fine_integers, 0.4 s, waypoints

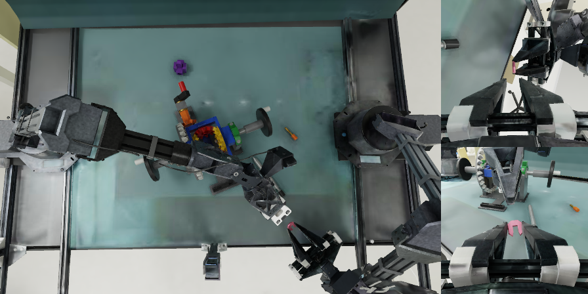R -270 -220 72, 79 62 -2, 62 -79 0, 21. L -225 -174 99, -55 -61 -56, -47 -33 82, 18. Camera -161 -10 797, 16 -2 -99, -2 -100 2
-27020,-22044,7221,-18591,-6461,-18243,2135,-22541,-17413,9945,19930,-9098,-3459,1779

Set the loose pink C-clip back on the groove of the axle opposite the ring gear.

-27085,-22060,7207,-18622,-6525,-18294,1376,-23610,-18698,8843,19932,-9117,-3458,1747
